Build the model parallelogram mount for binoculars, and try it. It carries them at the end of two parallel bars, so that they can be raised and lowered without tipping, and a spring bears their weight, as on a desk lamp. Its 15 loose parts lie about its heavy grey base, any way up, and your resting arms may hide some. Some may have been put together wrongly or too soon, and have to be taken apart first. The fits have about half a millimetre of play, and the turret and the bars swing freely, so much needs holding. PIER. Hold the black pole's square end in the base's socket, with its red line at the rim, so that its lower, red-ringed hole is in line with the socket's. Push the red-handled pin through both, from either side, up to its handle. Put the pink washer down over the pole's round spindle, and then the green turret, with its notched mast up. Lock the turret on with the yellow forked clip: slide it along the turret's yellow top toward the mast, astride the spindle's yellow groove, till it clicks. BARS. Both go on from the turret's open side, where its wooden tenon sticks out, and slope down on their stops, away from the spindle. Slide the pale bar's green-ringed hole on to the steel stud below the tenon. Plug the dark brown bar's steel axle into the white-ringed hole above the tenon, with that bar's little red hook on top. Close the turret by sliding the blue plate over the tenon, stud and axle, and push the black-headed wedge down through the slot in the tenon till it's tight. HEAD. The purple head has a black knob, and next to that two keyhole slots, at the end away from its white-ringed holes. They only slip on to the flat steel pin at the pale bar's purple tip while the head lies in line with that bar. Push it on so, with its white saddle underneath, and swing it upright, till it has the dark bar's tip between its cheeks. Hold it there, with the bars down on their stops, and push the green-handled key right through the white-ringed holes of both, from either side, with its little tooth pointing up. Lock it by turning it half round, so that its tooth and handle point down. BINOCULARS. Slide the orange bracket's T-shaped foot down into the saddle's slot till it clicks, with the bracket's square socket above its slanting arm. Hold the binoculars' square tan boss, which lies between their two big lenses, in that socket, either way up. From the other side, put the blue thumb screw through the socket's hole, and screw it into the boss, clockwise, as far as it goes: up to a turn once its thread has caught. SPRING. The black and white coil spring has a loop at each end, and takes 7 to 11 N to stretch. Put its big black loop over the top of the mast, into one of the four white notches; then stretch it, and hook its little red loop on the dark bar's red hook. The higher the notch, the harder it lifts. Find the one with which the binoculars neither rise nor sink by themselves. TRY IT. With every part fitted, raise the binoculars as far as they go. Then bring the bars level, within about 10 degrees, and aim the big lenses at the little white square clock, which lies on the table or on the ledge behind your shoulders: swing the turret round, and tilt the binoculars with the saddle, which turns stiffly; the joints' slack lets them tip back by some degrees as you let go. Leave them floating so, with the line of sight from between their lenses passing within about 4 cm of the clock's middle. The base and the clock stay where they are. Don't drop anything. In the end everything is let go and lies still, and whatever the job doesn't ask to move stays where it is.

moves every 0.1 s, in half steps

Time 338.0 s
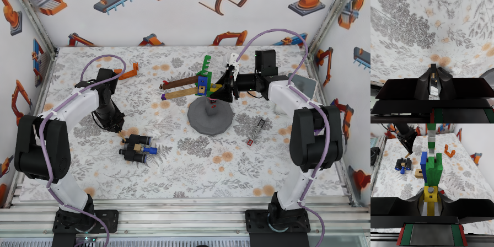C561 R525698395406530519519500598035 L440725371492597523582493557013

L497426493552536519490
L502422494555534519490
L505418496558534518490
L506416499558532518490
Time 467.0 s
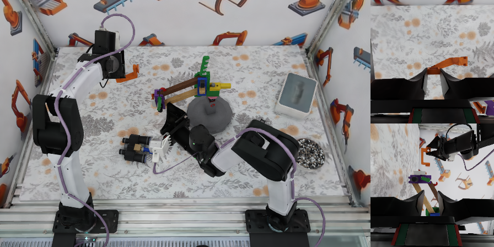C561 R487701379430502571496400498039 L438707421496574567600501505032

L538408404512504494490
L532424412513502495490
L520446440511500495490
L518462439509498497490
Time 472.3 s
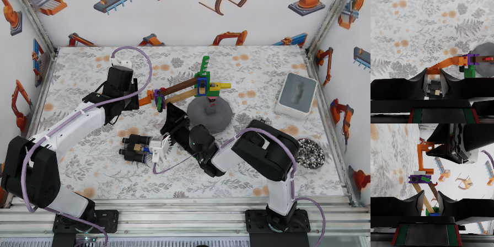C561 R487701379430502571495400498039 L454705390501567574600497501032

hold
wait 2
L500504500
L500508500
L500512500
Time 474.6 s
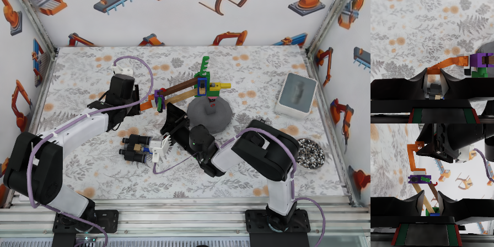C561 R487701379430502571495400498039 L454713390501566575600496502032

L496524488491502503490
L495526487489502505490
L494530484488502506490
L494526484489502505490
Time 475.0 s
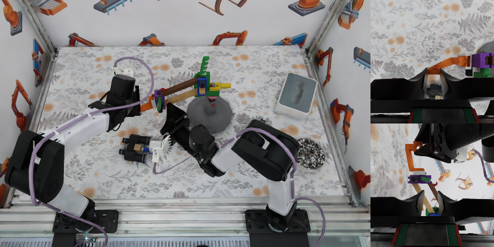C561 R487701379430502571495400498039 L454714390501567574600496502032

L493522485491502506490
L491522484489500505490
L491520484489502505490
L491522484489502505490
L494520484489502505490
L494520484489502505490
L494520484491502506490
L494520484491502506490
L494520484491502506490
L493518485492502504490
L493518485492500504490
L495516487492502504490
L495516487492500504490
L494516488492500504490
L494514488492500504490
L494514488492500504490
L495514489493500503490
L494514488495500504490
L495512489495500504490
L495512489495500504490
L494512491495500504490
L492512490495500504490
L492512490495500504490
L495512489495502504490
L495512489495502504490
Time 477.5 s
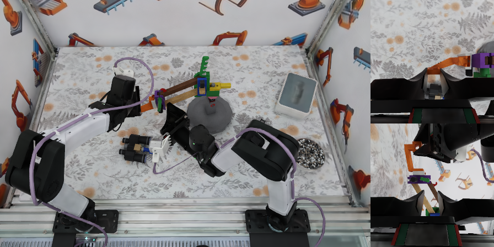C561 R487701379430502571495400498039 L454715390501568574600496502032

L495512489495502504490
L495510489495502504490
L495512489495502504490
L494512491495502504490
R518494478488500499500 L496508495496500502490
R534490455476498500500 L498502499499500502490
R547482436463500501500
R551464431457502506500
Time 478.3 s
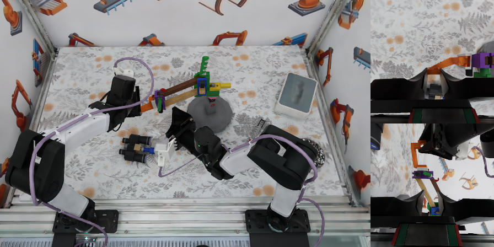C561 R492699374430510570494400507039 L454715390501568574600496502032

R548476431451504504500
R553506435443506497500
R559534436438508491500 L500502483497494500490
R563546437436510487500 L502502470494488501490
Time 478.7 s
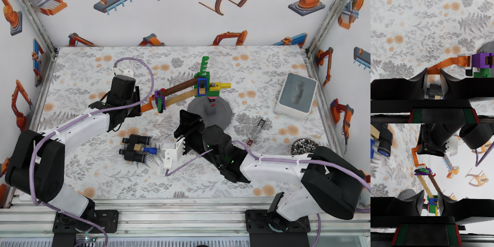C561 R499693364430522568497404528039 L454715389501568574600495503032

R570546434436512487500 L502500452492482501490
R574538432438514488500 L503498436489478502490
R577528432445516491500 L505498430487476501490
R577520432449518493500 L508500430488478499490
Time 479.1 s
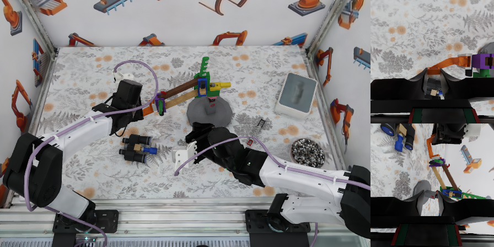C561 R509698355435543563494415553039 L455715383492570571599496514032

R566518441457516495500 L507500441490482498490
R569516443463516494500 L511500439488482496490
R573514441465516495500 L513500436488480496490
R556504454475512497500 L511498446490484498490
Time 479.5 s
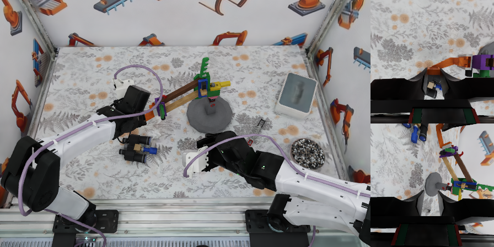C561 R519701347441556558495426567039 L457715377485572568597496525032

R536496469484510501500 L513498443488484496490
R514494483490506500500 L516496438486482495490
R507490490493504503500 L522496430485480494490
R503482495498504503500 L525496425483478493490
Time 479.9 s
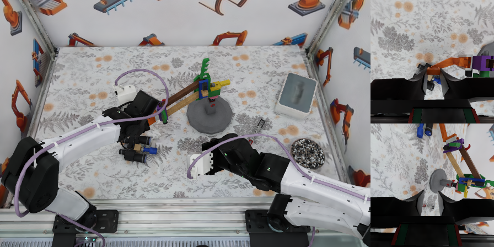C561 R522703345444561556495430571039 L459715369479574564594497534032

R501480496499504504500 L529498427484476491490
R500480497501502506500 L531498431484476491490
R501486498 L533500432484474489490
R504490501 L534500434484474489490
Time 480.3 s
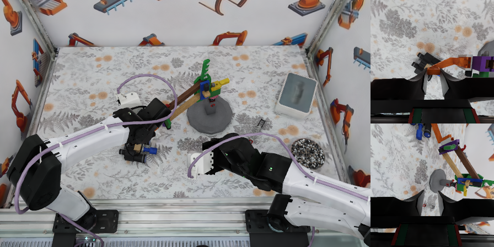C561 R522701344443560556497430571039 L463714361472577558589498545032

R502494501 L527500448486480488490
L529500452486482488490
L528500453486484488490
L529500455486486488490
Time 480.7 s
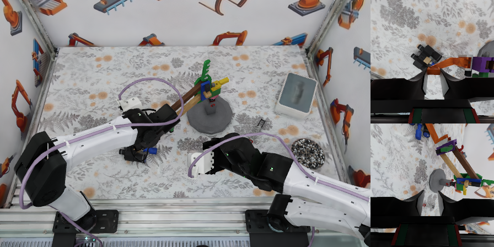C561 R523701344443560556497430571039 L466714356469578554585497553032

L526500459486488488490
L525500464486490488490
L524500466486490488490
L525500464486490488490
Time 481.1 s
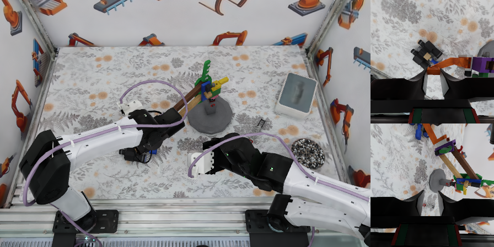C561 R523701344443560557497430571039 L467714353466579552582497557032

L527500465486490488490
L527500465485490487490
L523500470486492485490
L521500473488496486490
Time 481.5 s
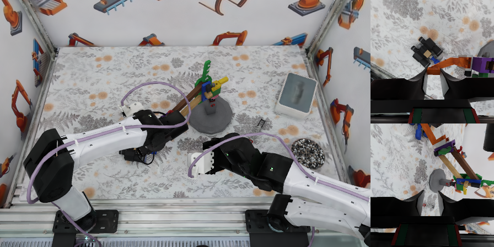C561 R523701344443560557497430571039 L469714352465579550580498560032

L520502475488496486490
L519500477488496486490
L519500477488498486490
L519500477488498486490
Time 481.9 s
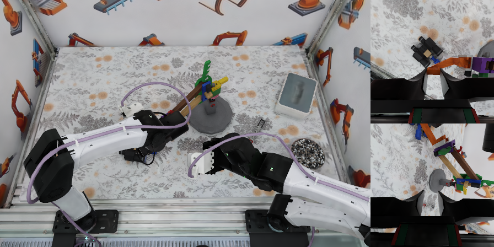C561 R523701344443560557497430571039 L469714352465579550580497560032

L519500477488498486490
L518500478488498486490
L518500478486498488490
L515502481488498489490
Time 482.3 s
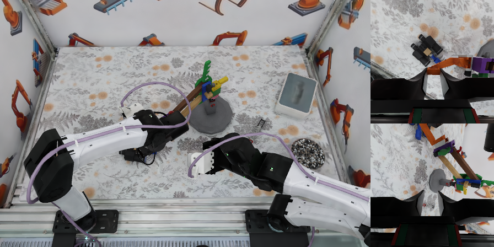C561 R523701344443560557497430571039 L470714350466581548579497561032

L513502485490500490490
L510502490493500493490
L506500495496502495490
L503500495
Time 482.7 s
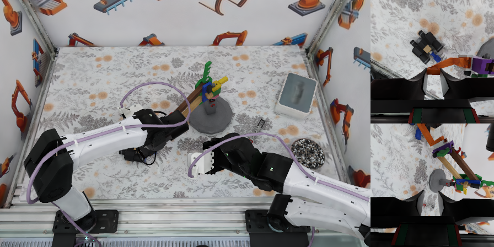C561 R523701344443560557497430571039 L471714349468583546578497562032

L502500497
L502500497
L502500497
L502500497
L502500497
L502500497
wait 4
L502500497498502499520
L502500497498502499520
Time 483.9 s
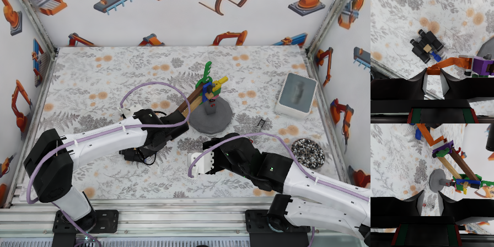C561 R523701344443560557497430571039 L470715347468585543579499562042

L503500500498502499518
L505492521511502498500
L506490523513502499500
L504490525514502500500
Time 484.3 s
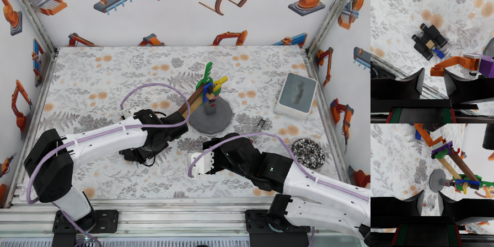C561 R523701344443560557497430571039 L471715346469586539579501561052

L504490522513500499500
L506484519513500499500
L511476512514498498500
L514470508512498496500
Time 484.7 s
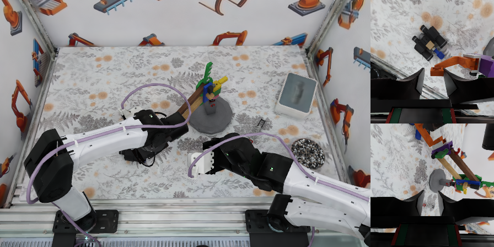C561 R523701344443560557497430571039 L470715346468585541580501560052

L517464504511498495500
L523442494511494495500
L529424486510494492500
L499426502504482491539
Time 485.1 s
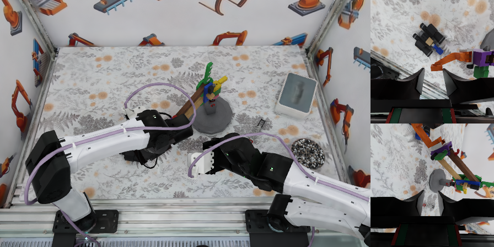C561 R523701344443560557497430571039 L473709342469585542582502557059

L461440521496468488539
L457458531496466485524
L460470536494462477500
L471478538493462468500
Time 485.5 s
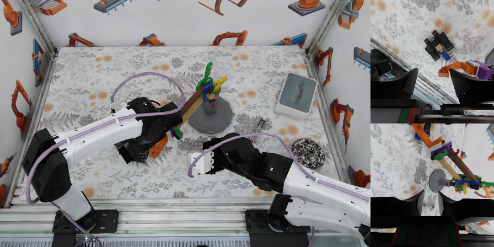C561 R522701344443559557497430571039 L463707345461587530572509569091

L469488544492458463500
L468498546491456460500
L477510543494458459500
L485520543495458458500
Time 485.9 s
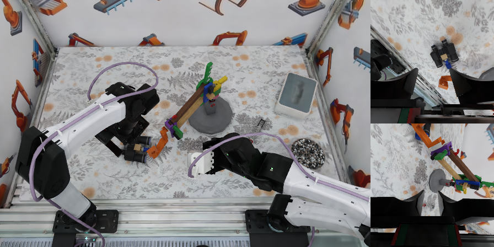C561 R522701344443559557497430571039 L452710349465593510554512583091

L491528545499458456500
L494532550502458455500
L499534550505460457500
L506530551510464461500
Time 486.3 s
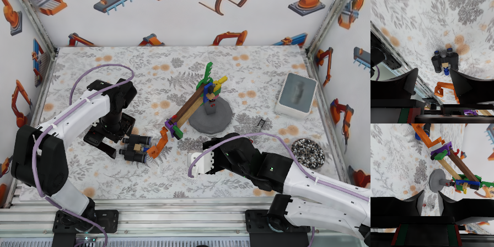C561 R522701344443559557497430571039 L446716350477597496537513592091

L511526551512470465500
L518516547514478473500
L517512549514482476500
L517512546515482479500
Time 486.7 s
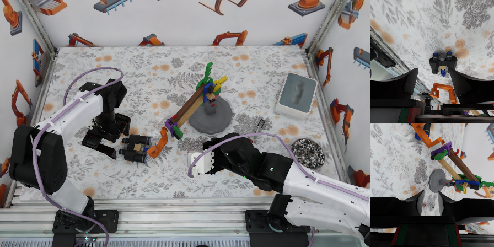C561 R522701344443559557497430571039 L445720352487599493529511595091

L511516544514480480500
L509516543514480480500
L510514546514482480500
L510514546514482483500
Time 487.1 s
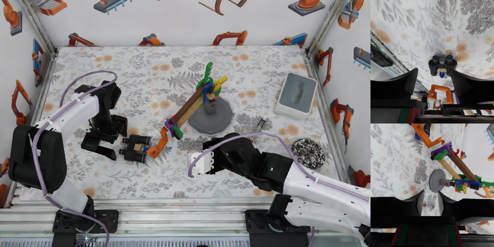C561 R522701344443559557497430571039 L444723352492599491523511597091

L510512546514482483500
L512508542515486486500
L512502542515488486500
L515498542515490489500
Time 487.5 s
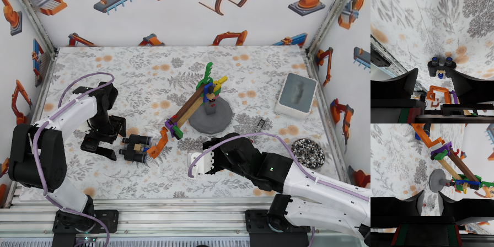C561 R522701344443559557497430571039 L443724352494599491520510597091

L513498541514490490500
L513498541516490491500
L511498540516490491500
L511498537513492492500
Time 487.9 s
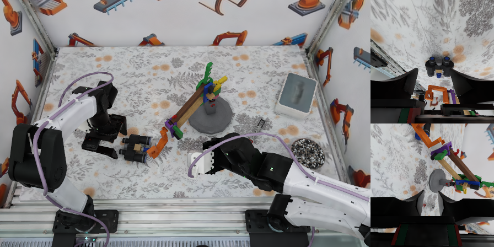C561 R522701344443559557497430571039 L444724354497600494520507598091

L508498527511492495500
L506496519507494497500
L504496512504496498500
L501496508
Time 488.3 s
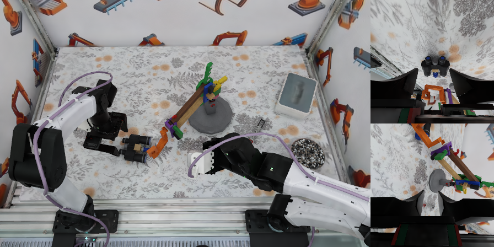C561 R522701344443559557497430571039 L445724357499600496517504598091

L499496504
L499496504
L499496504
L499496504
L500496503
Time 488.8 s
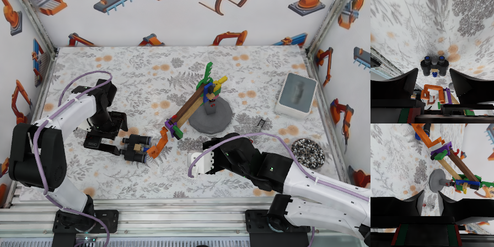C561 R522701344443559557497430571039 L445724357499600497517503599091

hold
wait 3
L501518498
L502536497
L502534497
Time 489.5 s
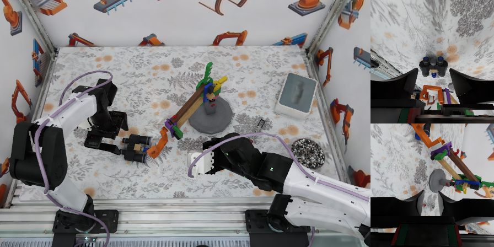C561 R522701344443559557497430571039 L445725358499600497517503599091

L505542493
L505542493500500503500
L506544492
L504536491
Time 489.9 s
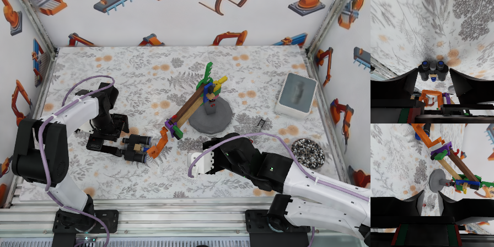C561 R522701344443559557497430571039 L445730358499600497516503599091

L504532491
L504530491
L502530490
L502530490
